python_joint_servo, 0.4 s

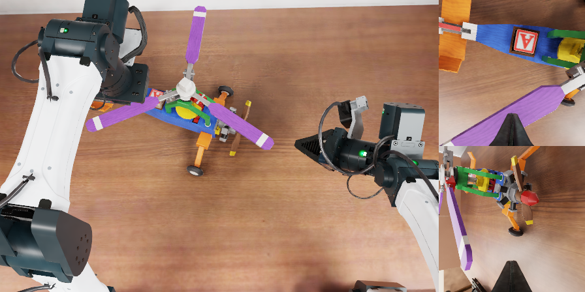R joints -5 75 42 -23 -52 26, 301 -140 173, 42 76 -49, 0 -54 -84, 0. L joints -10 106 108 -78 0 0, 391 183 227, 23 -4 -97, -16 -99 0, 0. Camera 24 20 904, 36 0 -93, -3 -100 -1
right.servo_j([-0.091, 1.301, 0.738, -0.394, -0.915, 0.458])
right.gripper.move(0.000)
left.servo_j([-0.170, 1.858, 1.893, -1.365, -0.005, -0.002])
left.gripper.move(0.000)

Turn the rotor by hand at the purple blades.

left.servo_j([-0.117, 1.869, 1.819, -1.252, -0.016, -0.003])
